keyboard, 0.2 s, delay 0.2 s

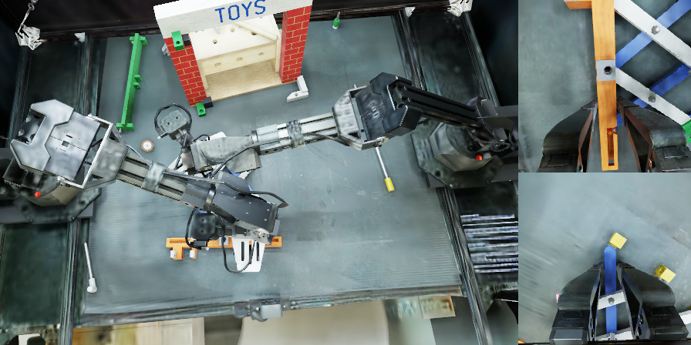R -149 797 286, -21 94 28, 80 0 60, 13. L -45 796 108, -25 97 -2, -1 2 100, 20. Camera 818, -1 95 32, 100 1 0

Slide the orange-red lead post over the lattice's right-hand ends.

R> d1 f2 z15 L> f1 w1 z15
